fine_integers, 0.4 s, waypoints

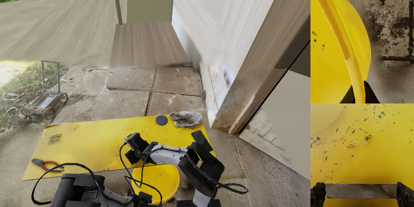R 275 86 59, 43 40 -81, 69 -72 1, 78. L 53 17 -34, 40 -20 -90, -85 30 -44, 8. Camera -101 -18 868, 67 -2 -74, -3 -100 0
27523,8552,5887,-25964,-10485,-8386,7752,5283,1668,-3394,-16337,23524,-5855,788

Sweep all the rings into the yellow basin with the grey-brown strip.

29373,10288,6004,-25116,-11464,-8313,3732,5269,1685,-3421,-16310,23543,-5847,0
